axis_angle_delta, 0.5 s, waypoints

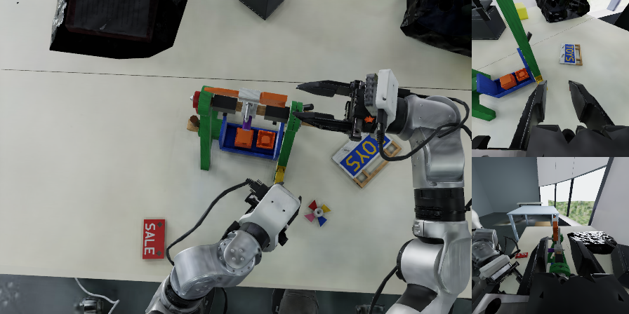R 365 -50 274, 7 100 0, 100 -7 3, 31. L 270 -60 102, 70 -48 -52, -57 -82 0, 32. Camera 145 19 834, 24 2 -97, 10 -100 0

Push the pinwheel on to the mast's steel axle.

right position: 0.0 0.0 0.0; rotation: -0.29 -0.80 0.52 0.2; gripper: 3.2
left position: -3.3 -4.8 -4.4; rotation: 0.48 0.67 -0.56 15.8; gripper: 3.4
